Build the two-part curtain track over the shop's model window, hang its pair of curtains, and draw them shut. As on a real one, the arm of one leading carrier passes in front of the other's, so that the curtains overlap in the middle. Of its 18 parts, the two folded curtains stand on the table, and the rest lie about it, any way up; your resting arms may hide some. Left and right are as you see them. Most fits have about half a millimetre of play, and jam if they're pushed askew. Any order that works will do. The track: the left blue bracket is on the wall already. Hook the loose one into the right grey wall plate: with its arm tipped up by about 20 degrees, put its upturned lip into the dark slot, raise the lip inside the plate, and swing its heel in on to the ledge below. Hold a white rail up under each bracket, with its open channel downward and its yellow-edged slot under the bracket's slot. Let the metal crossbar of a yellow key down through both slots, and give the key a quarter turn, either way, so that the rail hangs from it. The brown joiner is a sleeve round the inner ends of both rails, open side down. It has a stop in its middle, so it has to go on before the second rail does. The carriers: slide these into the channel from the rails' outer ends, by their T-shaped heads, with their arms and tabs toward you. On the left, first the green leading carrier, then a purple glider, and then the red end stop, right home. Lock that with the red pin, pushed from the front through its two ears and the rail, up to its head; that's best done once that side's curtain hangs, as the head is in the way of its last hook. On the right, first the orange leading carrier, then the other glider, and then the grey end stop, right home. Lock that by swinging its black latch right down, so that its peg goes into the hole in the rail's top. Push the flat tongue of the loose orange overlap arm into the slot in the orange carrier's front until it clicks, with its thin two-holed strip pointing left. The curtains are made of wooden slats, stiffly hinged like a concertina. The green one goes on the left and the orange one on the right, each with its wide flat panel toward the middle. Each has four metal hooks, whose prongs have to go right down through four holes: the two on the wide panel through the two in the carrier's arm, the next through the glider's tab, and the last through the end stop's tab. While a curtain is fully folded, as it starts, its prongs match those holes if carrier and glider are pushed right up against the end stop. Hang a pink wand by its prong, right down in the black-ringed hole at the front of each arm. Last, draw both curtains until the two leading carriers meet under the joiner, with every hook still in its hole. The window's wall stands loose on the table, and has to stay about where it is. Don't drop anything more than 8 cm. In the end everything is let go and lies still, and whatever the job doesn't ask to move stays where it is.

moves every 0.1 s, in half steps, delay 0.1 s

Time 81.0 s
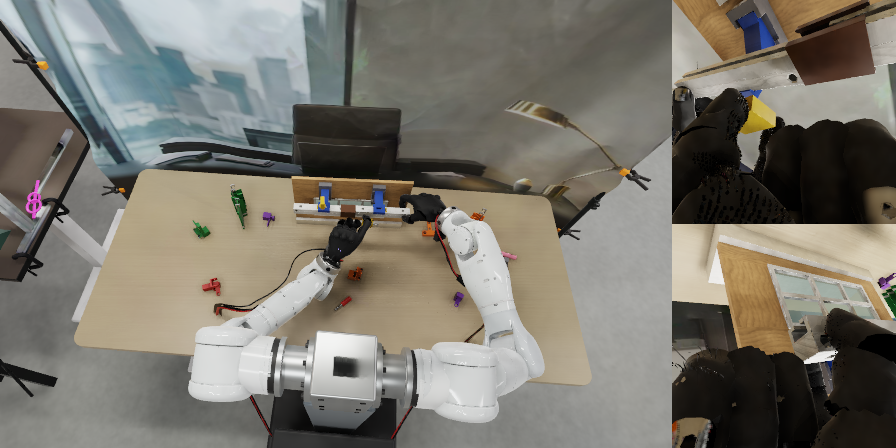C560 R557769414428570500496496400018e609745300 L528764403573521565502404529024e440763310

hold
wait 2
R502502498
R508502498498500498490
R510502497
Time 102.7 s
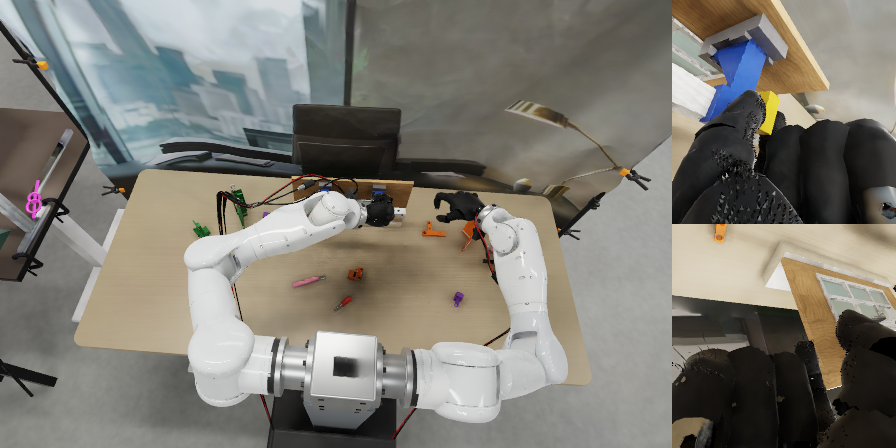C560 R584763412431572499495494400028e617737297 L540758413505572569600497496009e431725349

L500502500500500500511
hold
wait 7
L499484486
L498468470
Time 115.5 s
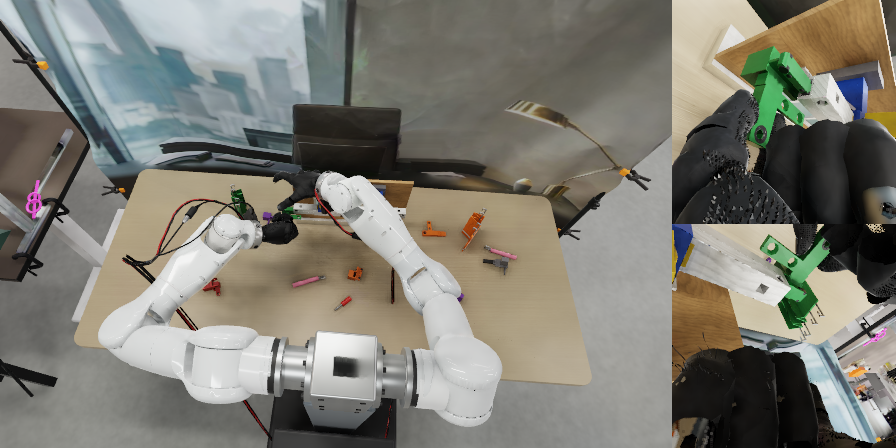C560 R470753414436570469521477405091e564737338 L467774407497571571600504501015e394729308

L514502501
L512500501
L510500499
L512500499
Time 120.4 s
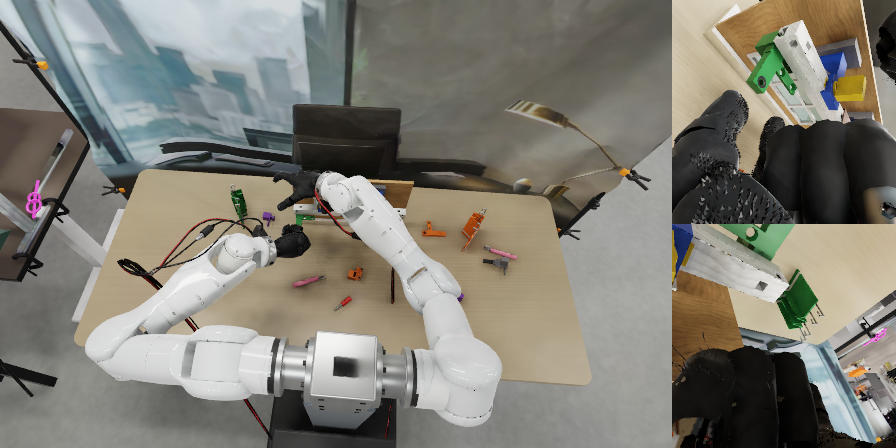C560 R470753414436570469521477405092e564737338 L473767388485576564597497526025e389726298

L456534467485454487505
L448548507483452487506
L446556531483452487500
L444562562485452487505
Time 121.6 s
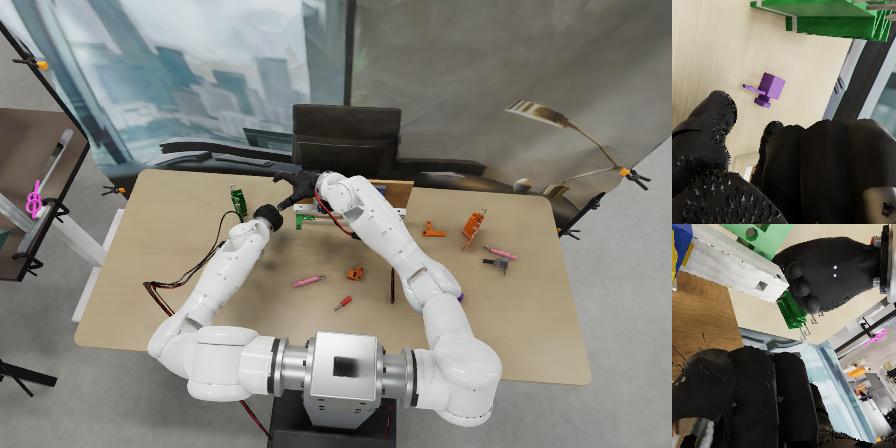C560 R470753414436570469521477405092e564737338 L446801425471595514534496594036e415750312

L490534591491470491500
L496522566494478492500
L499514542496486494500
L499504522498494498500
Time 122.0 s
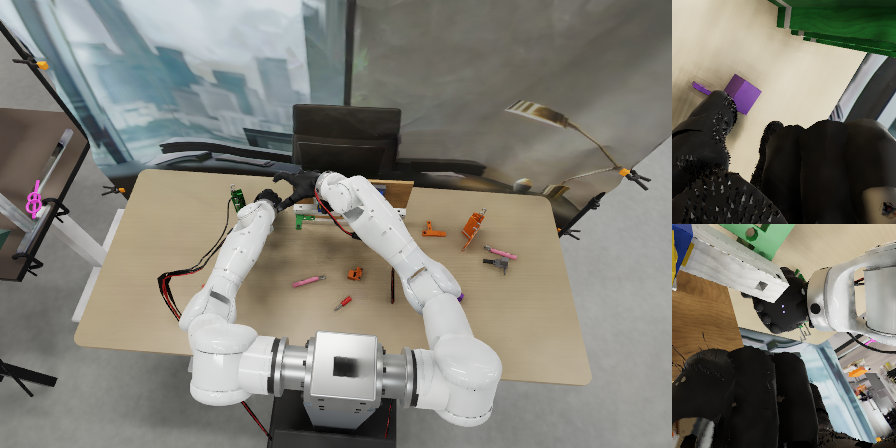C560 R470753414436570469521477405092e564737338 L445806438474596506519499598036e426751324

L500500508
hold
hold
hold
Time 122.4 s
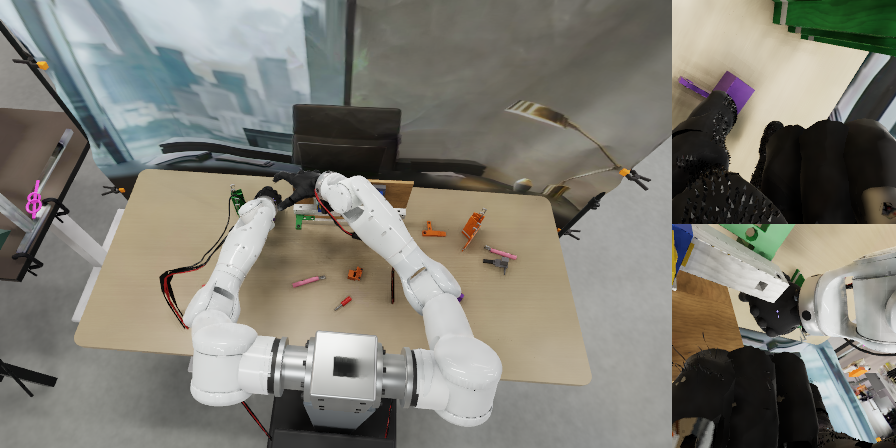C560 R470753414436570469521477405092e564737338 L445807440475597505518500598036e429750327

L496516500
L492530500500498500500
L490534501
L494528500
L494520500
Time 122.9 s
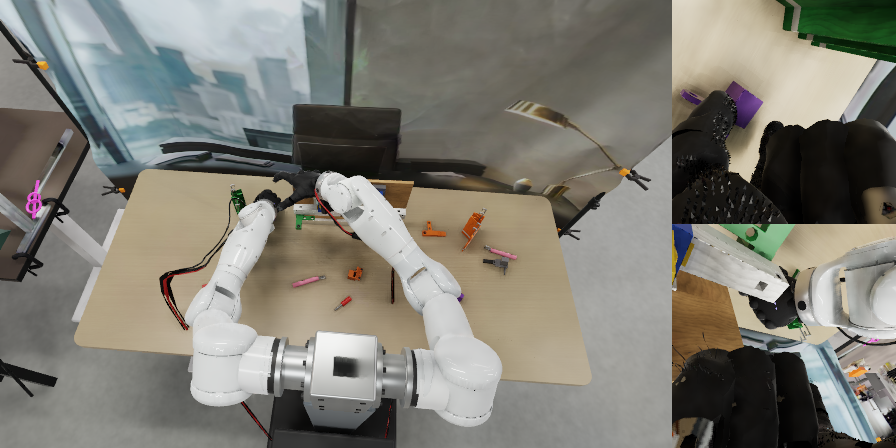C560 R470753414436570469521477405092e564737338 L444813440475597504517500599036e429750327

L496512500
L498510502
L498510502
L496514500
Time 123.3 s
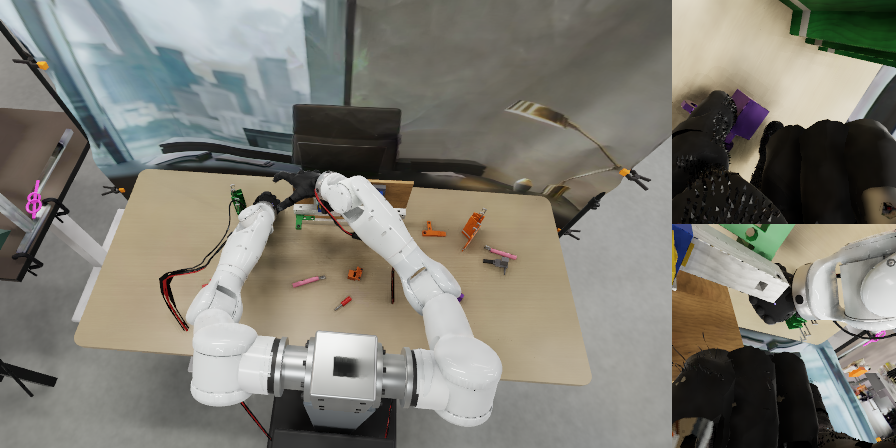C560 R470753414436570469521477405092e564737338 L443815440475597504517500599036e430750328

L496514502
L496512502
L498506502502500498463
L498500500502500500463
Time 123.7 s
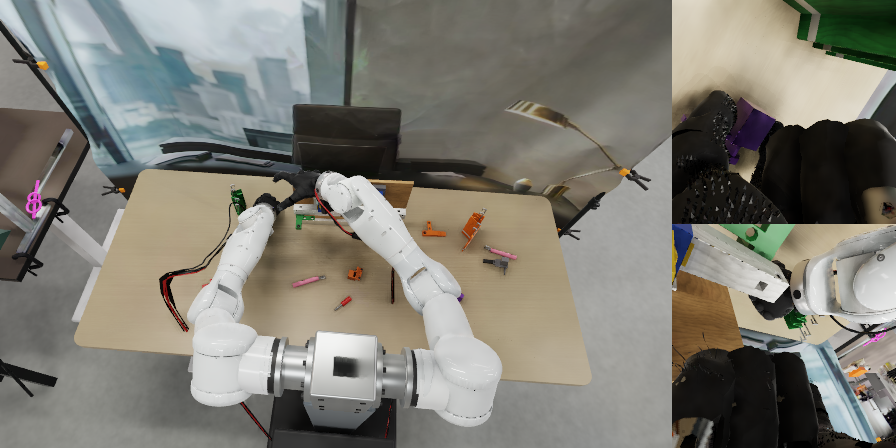C560 R470753414436570469521477405092e564737338 L442817440475597504517500599027e431750328

L498500500500498500486
L498500500500498500486
L498500500500500500486
hold
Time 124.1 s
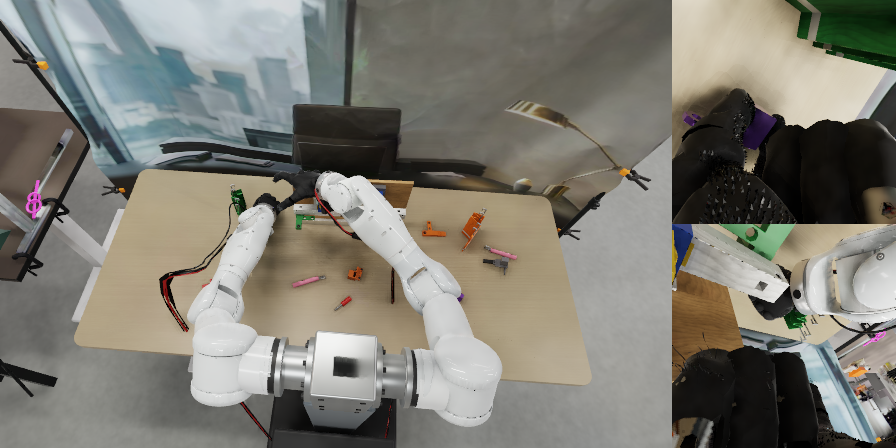C560 R470753414436570469521477405092e564737338 L443817440475597505517499599018e430750328

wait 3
R490512505508508494500 L500474500
R480522507515516487500 L500450500
R468530500521518483500 L502434502501498482490
R466534502523520481500 L504436496498498466490
R472530498515514485500 L501438488497496456490
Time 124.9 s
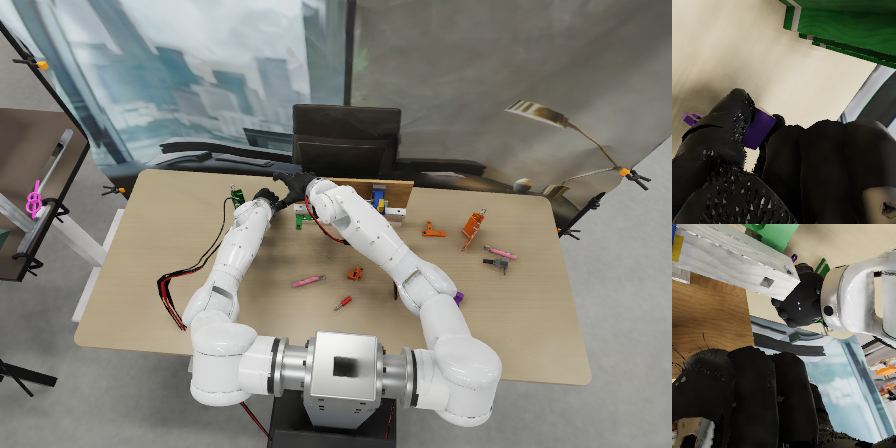C560 R466758417442581489504490401092e561738338 L443807439487599503516500599018e427750326

R478522495509508491500 L509440481497496450490
R492512500506504496500 L514444471497496448490
R496506498 L518444465497494448490
L524446460495496448490
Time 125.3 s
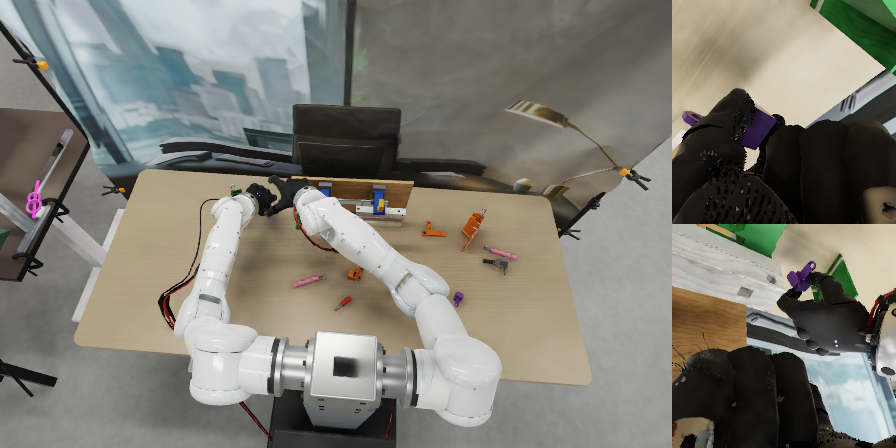C560 R464760417445583495500494400092e558738337 L448795434526597500512497599018e423752320

L528448458495496448490
L529452456497496448490
L535454456497496448490
L537460458495496448490
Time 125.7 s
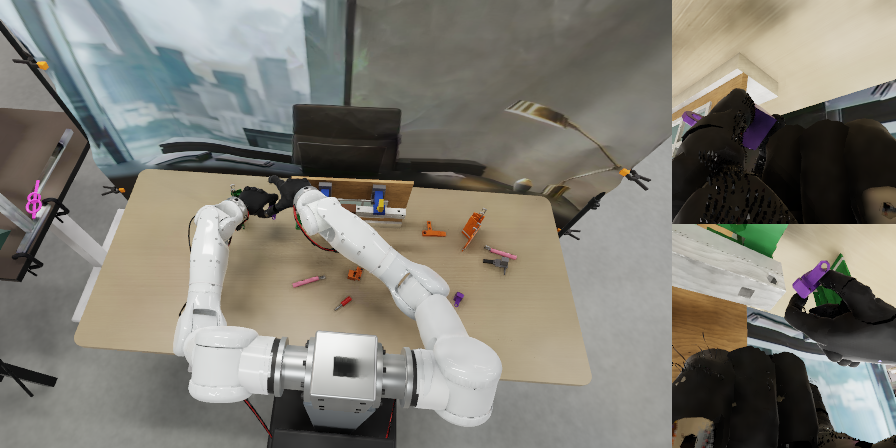C560 R464760417445583495500494400092e558738337 L454786426557582498509496600018e422755313

L538464462495496448490
L536472470495496448490
L537478476495496448490
L531486484495496452490
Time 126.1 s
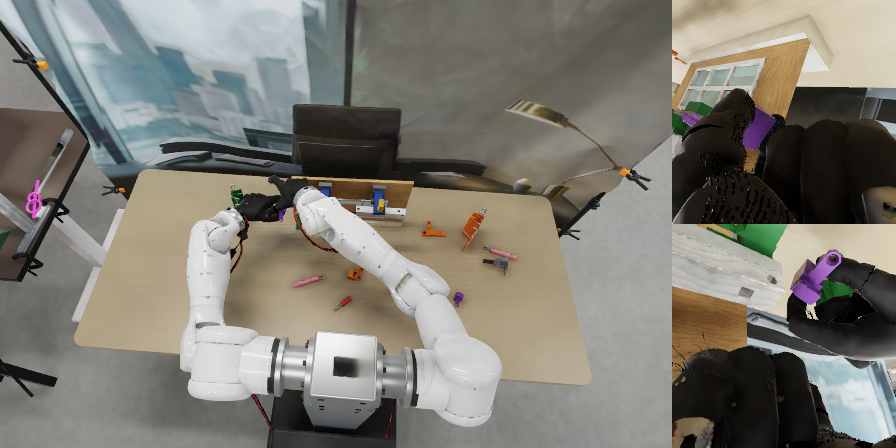C560 R464760417445583495500494400092e558738337 L463777419586550497505497600018e426759307

L526494492495496458490
L516498499496498470490
L512502501497498480490
L506500502499498490490
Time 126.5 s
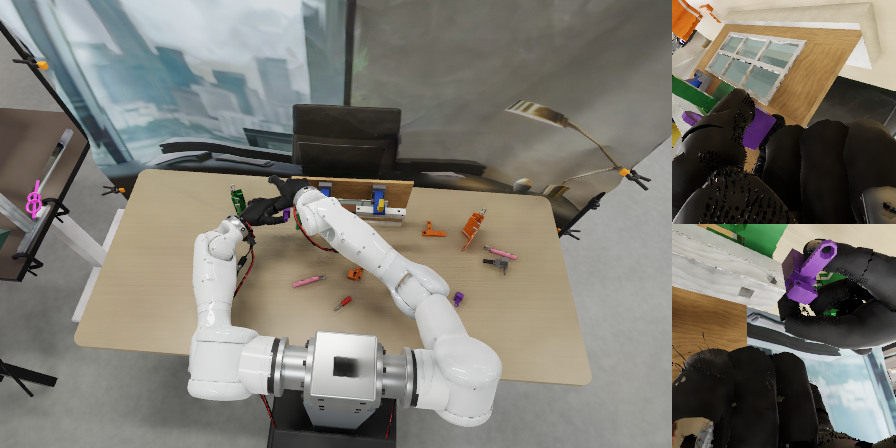C560 R464760417445583495500494400092e558738337 L467776418595531497503499600018e430762305

hold
hold
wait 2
L504502500502502496490
L508504500502502492490
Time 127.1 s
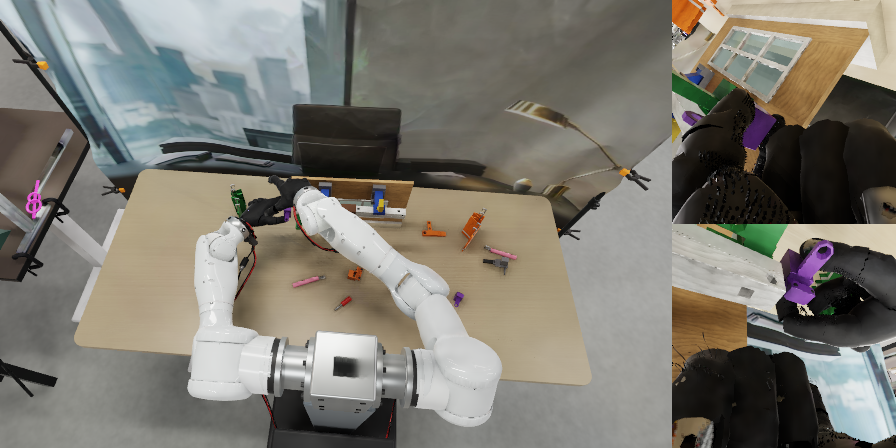C560 R464760417445583495500494400092e558738337 L467776418596528498503498600018e432762305

L510506501502502492490
L510504501504502492490
L510502501502502494490
L510500501
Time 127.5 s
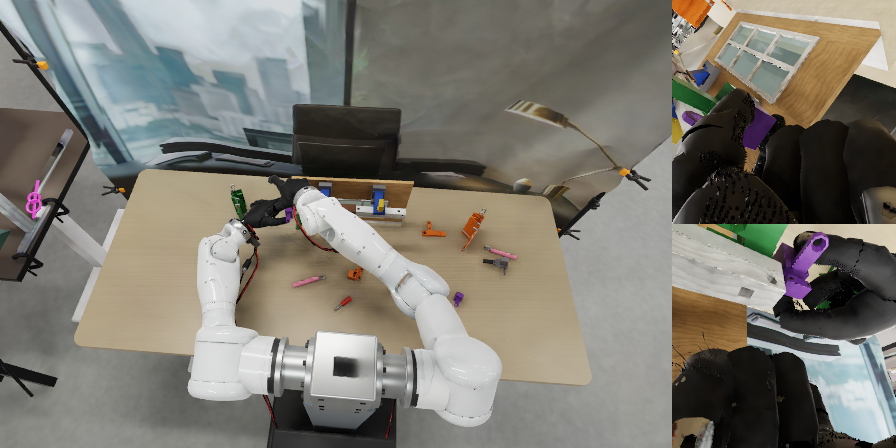C560 R464760417445583495500494400092e558738337 L469777418597522497504497600018e433762306

L510498501
L508498502
L508498502e492498496
L510498501e490498497
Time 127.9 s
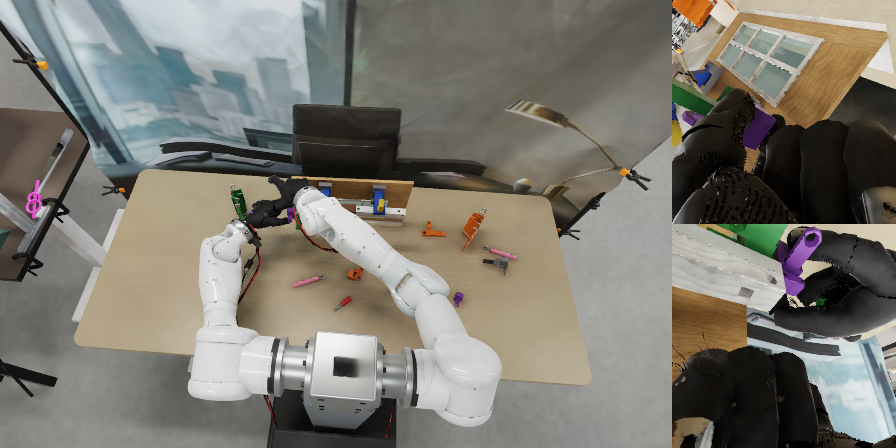C560 R464760417445583495500494400092e558738337 L470777418598521497504497600018e433762306

L508500500
L508502498
L510500499
L514500499
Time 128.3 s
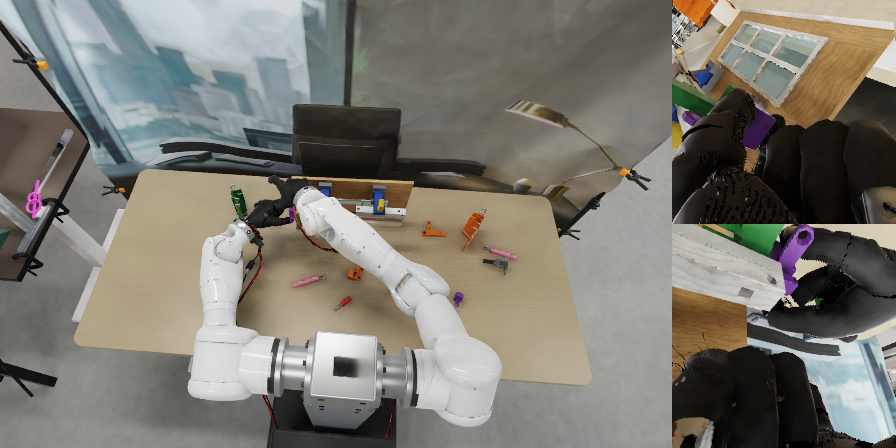C560 R464760417445583495500494400092e558738337 L472777418598521497504496600018e433762306

L514500499
L512500499
L514500499
L512500499
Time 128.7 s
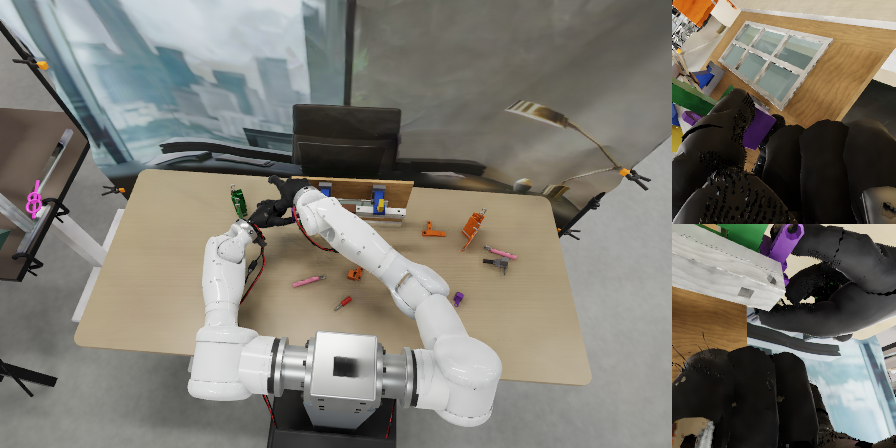C560 R464760417445583495500494400092e558738337 L474777418598521497504496600018e433762306

L510500499
L508500500
L508500500
L508500500
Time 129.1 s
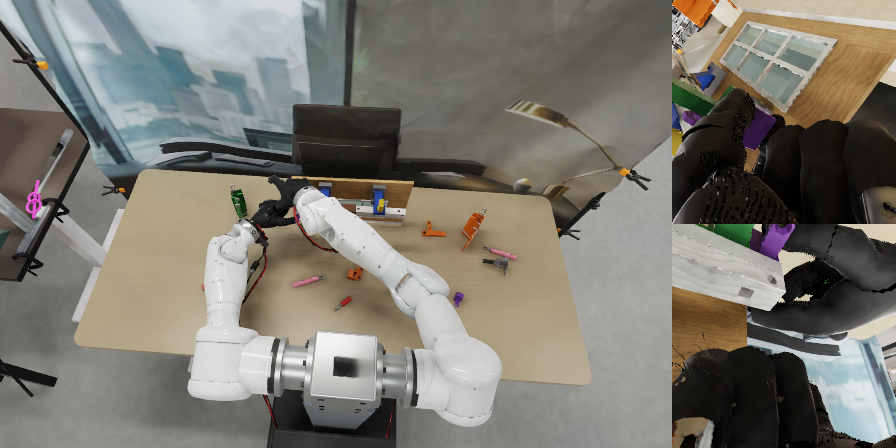C560 R464760417445583495500494400092e558738337 L476777418598521497504496600018e434763306

L506500500
L504500500e492498498
Le490498499
hold
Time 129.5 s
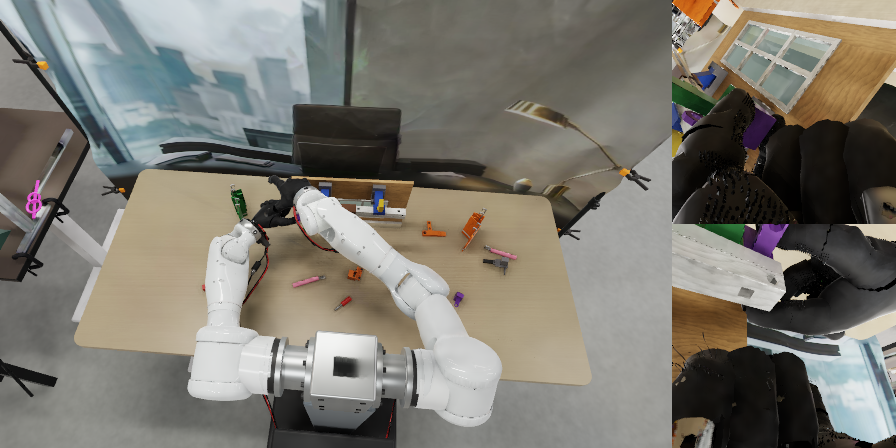C560 R464760417445583495500494400092e558738337 L476777418598521497504496600018e434763306

hold
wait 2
L500500500500500500517
L500500500500500500517
L500500500500500500510
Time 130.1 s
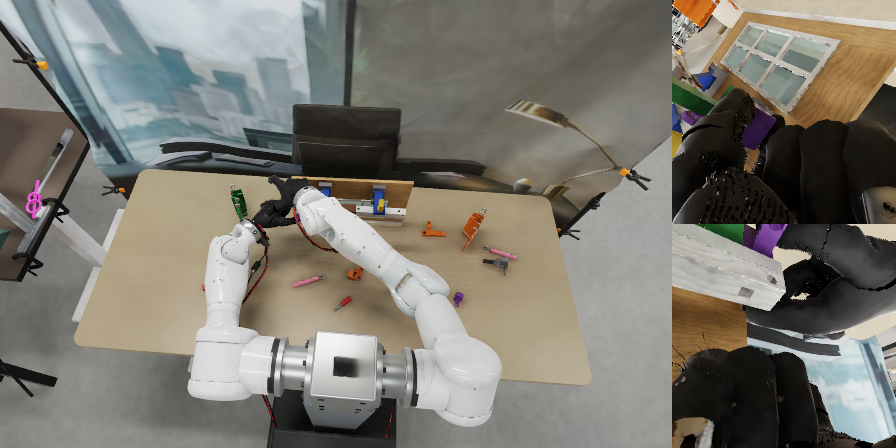C560 R464760417445583495500494400092e558738337 L477777418598522496504497600027e433762306

hold
hold
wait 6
L478496501
L456490503
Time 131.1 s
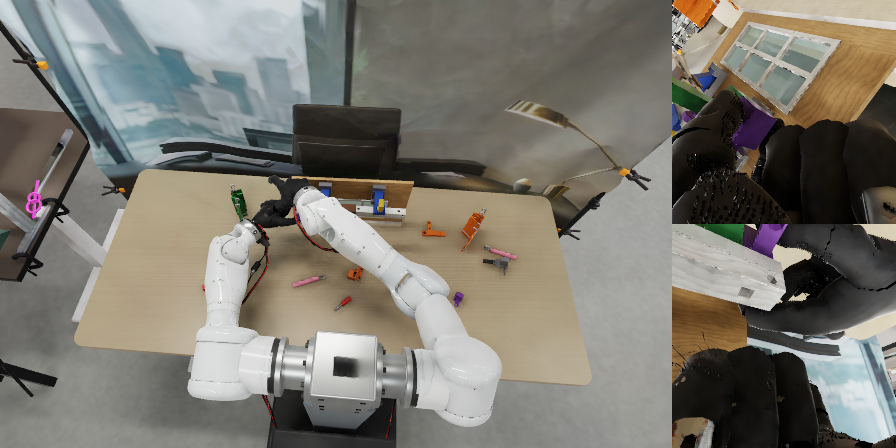C560 R464760417445583495500494400092e558738337 L476777418598521496505497600028e432762305

L423494493499494514500
L405496482498490526500
L393508460498488528500
L393518446498488526500
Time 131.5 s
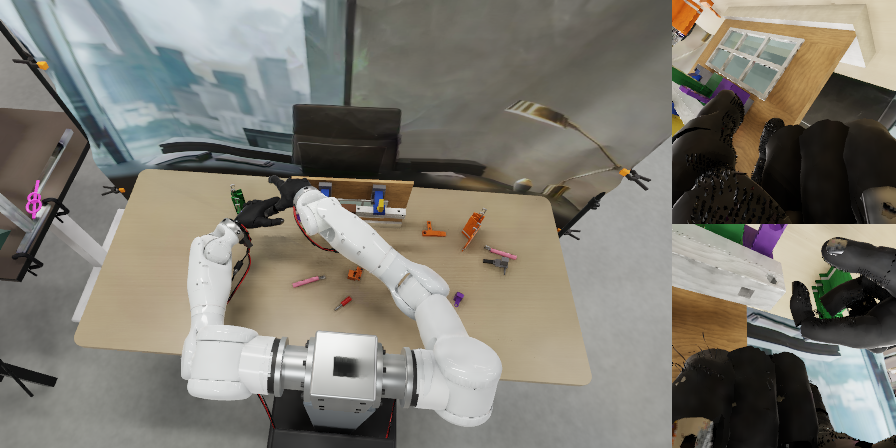C560 R464760417445583495500494400092e558738337 L458776414594534501499498600028e424760299

L394530436495490524500
L396530434495492524500
L398536432495492522500e454472433
L400536432497492520500e458470432
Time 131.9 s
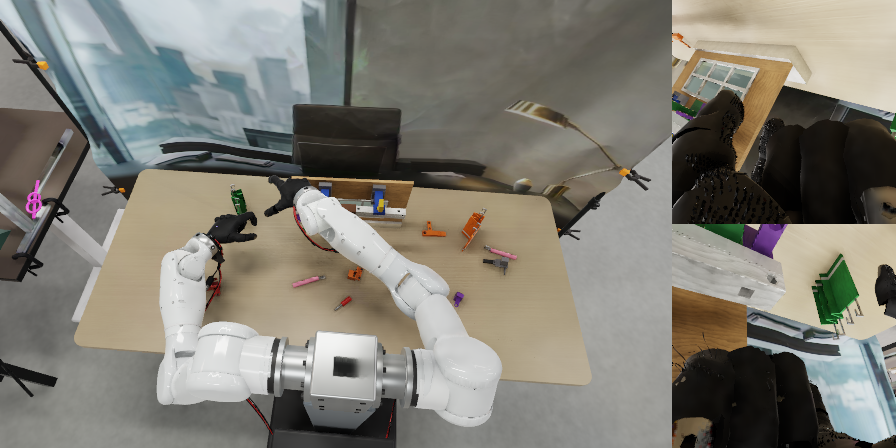C560 R464760417445583495500494400092e558738337 L439781403588547506493500600028e416757288

L402540430495492522500
L401542428495492522500
L403544428497492520500
L405546428495490520500
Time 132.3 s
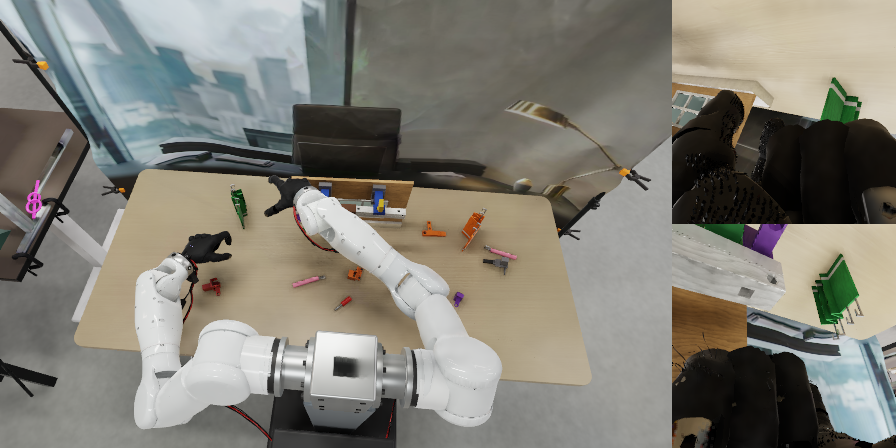C560 R464760417445583495500494400092e558738337 L417790387578562510487500599028e409751274

L405552428495490522500e485472449
L410556429495490524500e485470453
L424562435494488526505
L441562446494488526505
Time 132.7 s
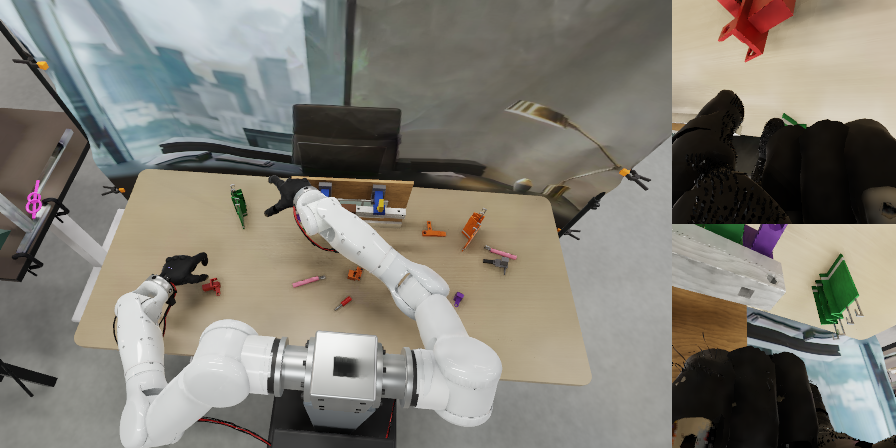C560 R464760417445583495500494400092e558738337 L401799376566574513481500598029e408747266

L470548468495490520500
L491532485497492516500e505494480
L502514496500496508500e497492488
L506508496
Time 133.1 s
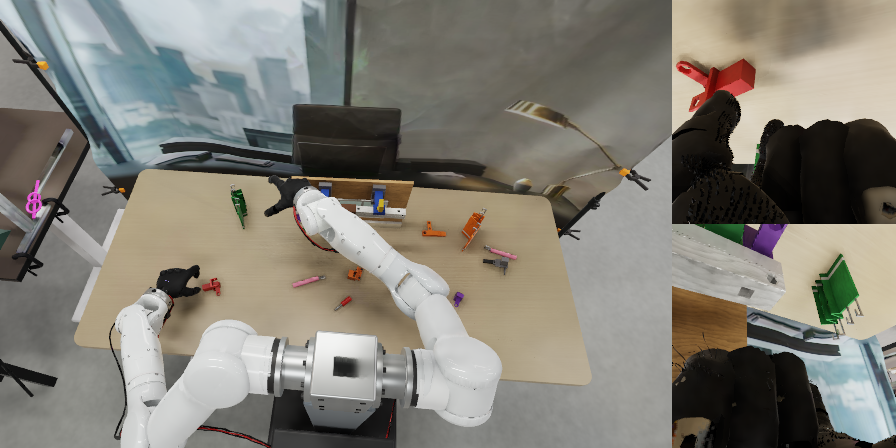C560 R464760417445583495500494400092e558738337 L395808370554583515474499597032e410746261

hold
hold
hold
L510514501498500500496
L518526503
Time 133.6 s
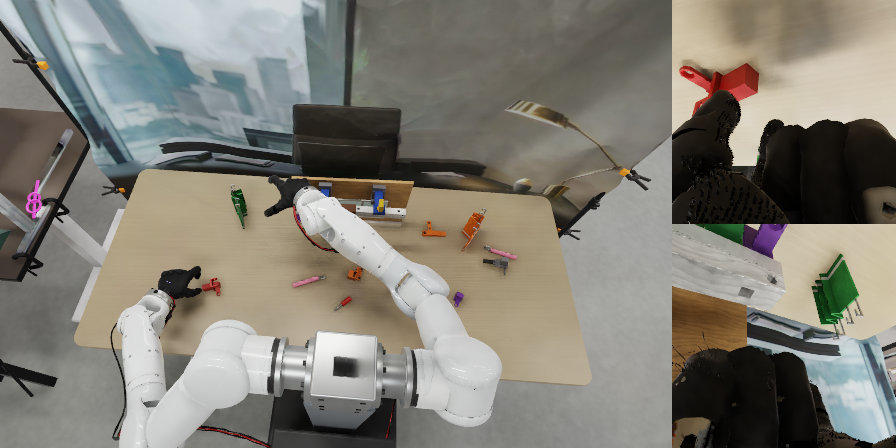C560 R464760417445583495500494400092e558738337 L396809370554583515474499597032e410746261

L520528505
L516524503
L512520503
L508512502
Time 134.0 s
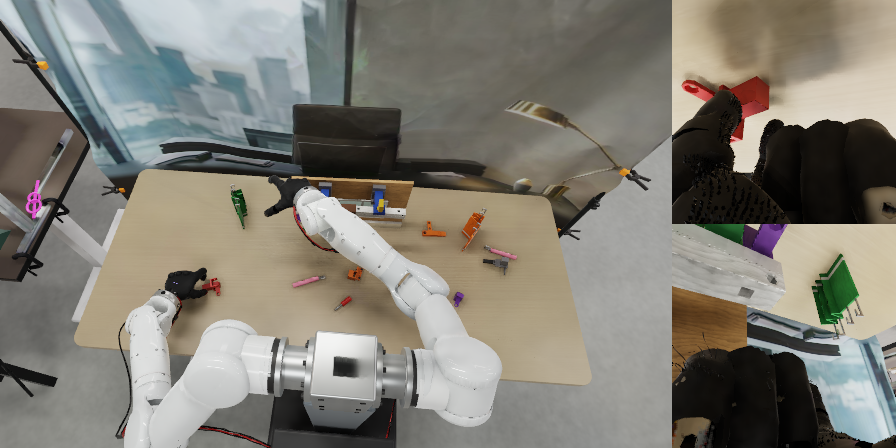C560 R464760417445583495500494400092e558738337 L399814371554583514475500597031e411748262

L506510502
L508512502
L510514501
L508514502
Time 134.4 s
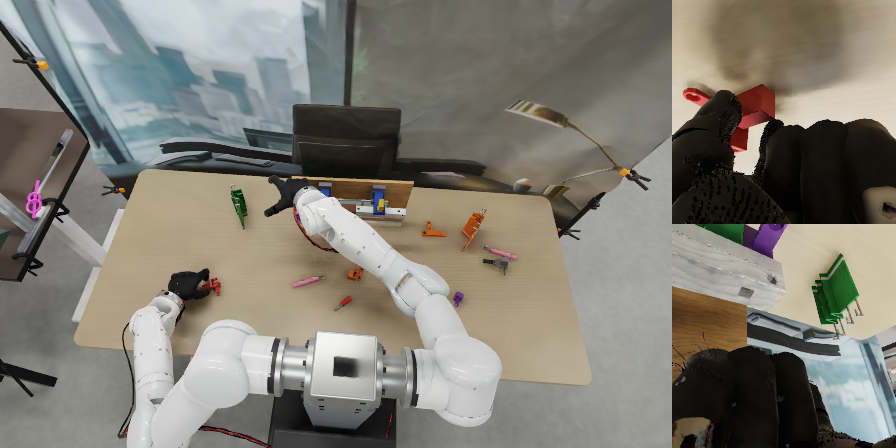C560 R464760417445583495500494400092e558738337 L401816371554583514475500597031e412749262

L506512504
L504508502500500500471
L502502500500502500471
L500502500500500500491
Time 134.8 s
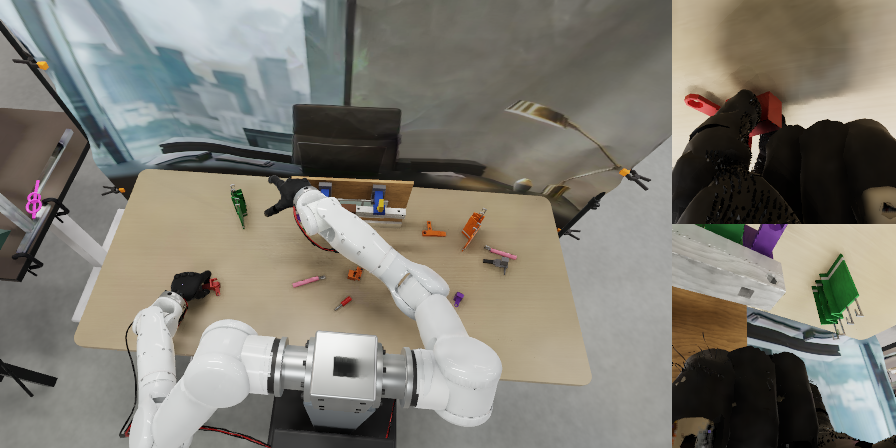C560 R464760417445583495500494400092e558738337 L402817371554583514475499597013e412749263

L500502500500500500491
L500502500500500500491
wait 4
R512488495492492506500 L500474498
R522476493483484513500 L500448498
R538464500479482517500 L517416517502506502491
R540458500479480519500 L534404532500512504491
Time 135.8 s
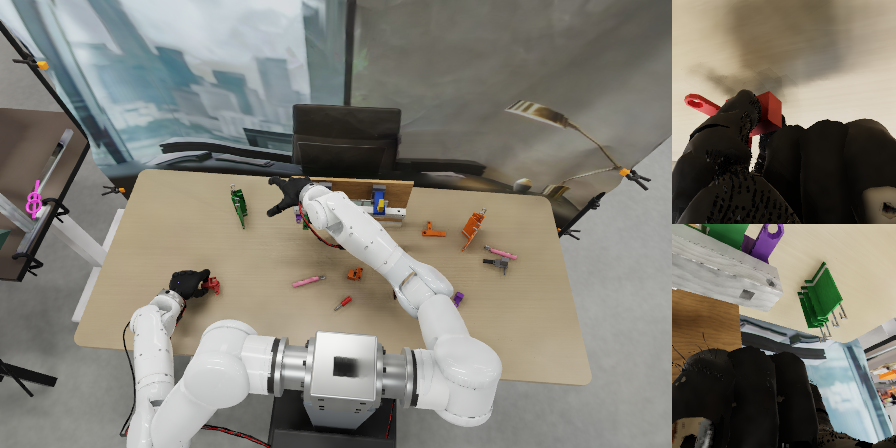C560 R465758415441579483510486401092e560738337 L403812371554583513475501597013e411748262

R534468504485486515500 L559406554502514504491
R524478507489492509500 L576418563502514504491
R512490503494496504500 L588428571504512502491
R506494506 L591432573504512502491
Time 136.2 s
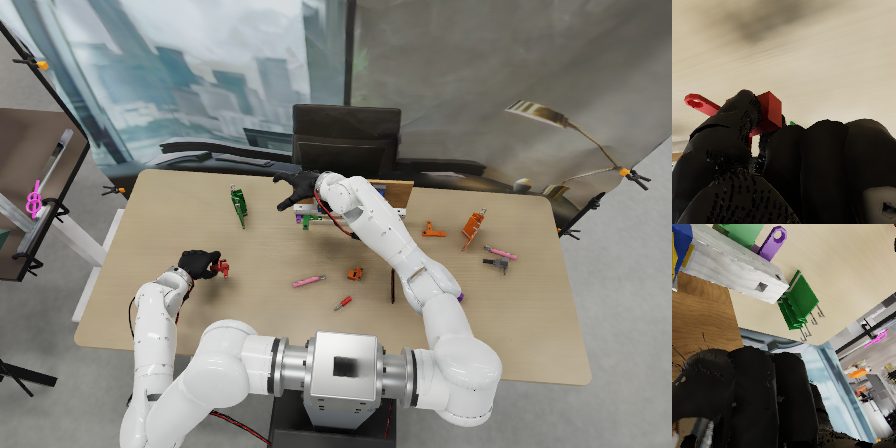C560 R470753414437571469521477405092e564737338 L414796381553584508483501599013e408747265

L595438572502512500491
L593440574502510500491
L595442574504510500491
L597444574504512502491
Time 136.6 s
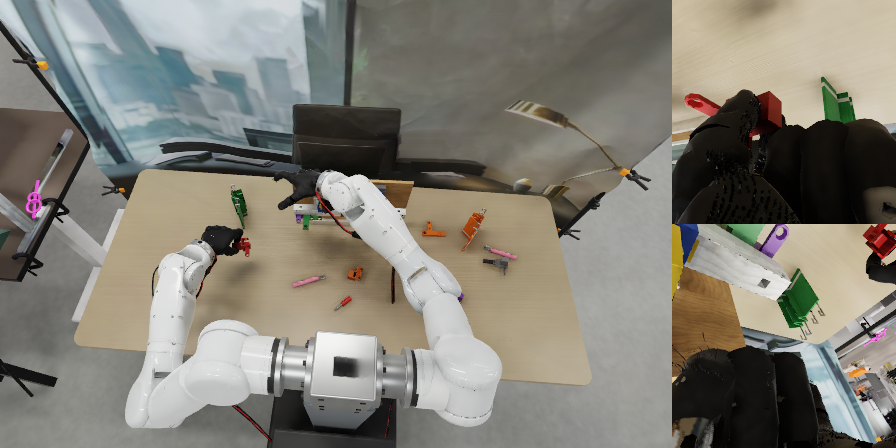C560 R471752415436571469521477405092e564736339 L432785395553584505489501599013e407750278

L597446574502512502491
L597448574502512502491
L588456567502510500491
L582462559502510500491
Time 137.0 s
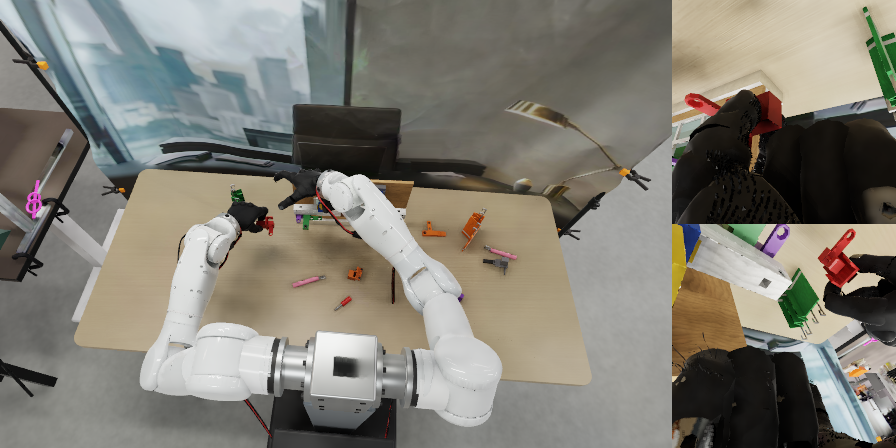C560 R471752415436571469521477405092e564736339 L451776409552585501497501600013e410752296

L559474543502510500491e516496561
L542482528502510500491e509492542
L519494513
L506496504
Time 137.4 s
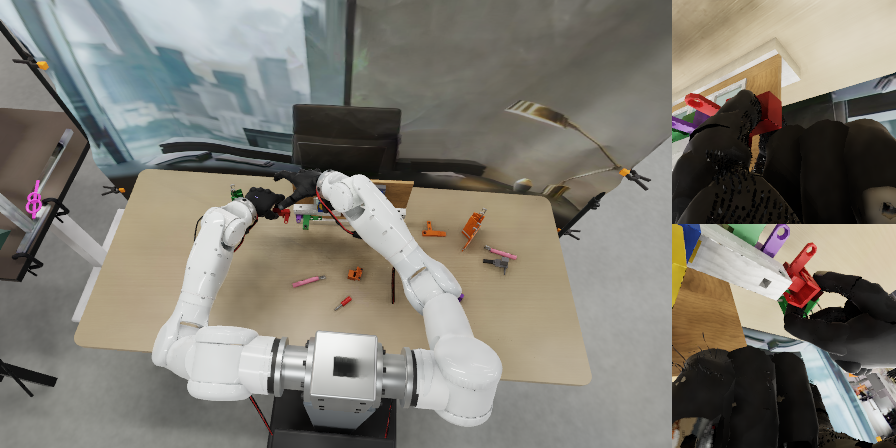C560 R471752415436571469521477405092e564736339 L462772417552585498503500600013e413752307

hold
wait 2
L508498500498496500491
L512496501494494502491
L516494501
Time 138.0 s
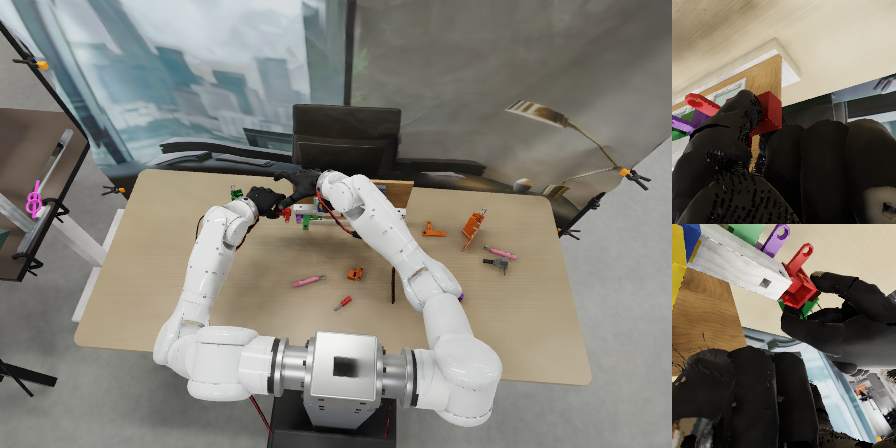C560 R471752415436571469521477405092e564736339 L462772417551586498501502600013e414752308

L510492501
L508498500
L508498500
L506498502
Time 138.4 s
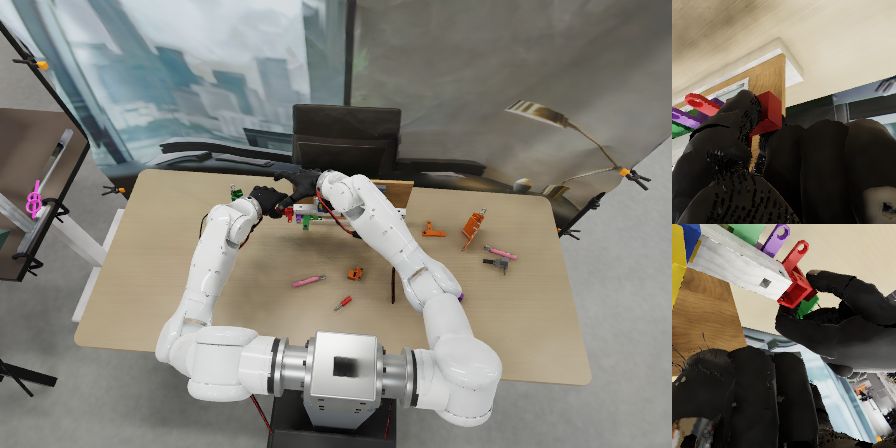C560 R471752415436571469521477405092e564736339 L464772417551586497501503600013e415752309

L504496504
L504498502
L502500498
L502500496
